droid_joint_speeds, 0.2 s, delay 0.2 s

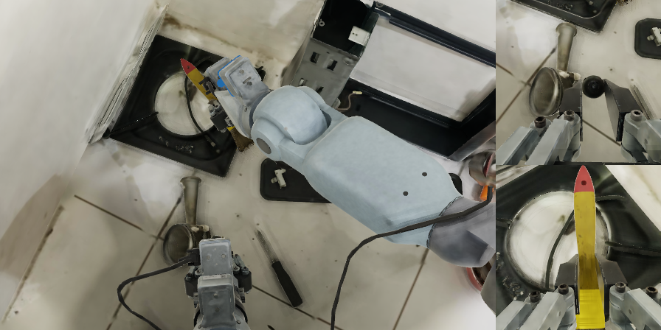R joints -29 84 -37 54 44 -32 8, 545 94 53, 44 35 -83, 62 -78 -1, 15. L joints 77 -61 25 -104 -45 6 -60, 293 94 107, 67 5 -74, 8 -100 0, 19. Camera 107 50 1188, 27 -1 -96, -2 -100 0

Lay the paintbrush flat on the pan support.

[0.16, 0.00, -0.37, -0.14, 0.37, 0.20, 0.06, 1.00, -0.03, 0.06, 0.03, -0.03, -0.01, 0.05, 0.11, 1.00]
